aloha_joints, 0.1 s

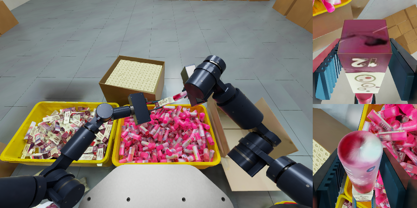R joints 152 -108 45 70 15 -103 -55, 615 -146 483, 46 6 -89, -85 -27 -46, 28. L joints -106 -108 113 -71 -50 40 -89, 624 -14 381, 44 -85 -28, 85 30 44, 35. Torso joints 95. Base. Camera 154 0 989, 61 0 -79, 0 -100 0
[-1.853, -1.893, 1.973, -1.239, -0.870, 0.702, -1.551, 0.38, 2.649, -1.890, 0.780, 1.214, 0.267, -1.803, -0.958, 0.31, 0.095, 0.000, 0.000, 0.000]

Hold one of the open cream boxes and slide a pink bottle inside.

[-1.853, -1.893, 1.973, -1.239, -0.870, 0.702, -1.551, 0.31, 2.649, -1.890, 0.779, 1.206, 0.266, -1.796, -0.958, 0.24, 0.095, 0.000, 0.000, 0.001]
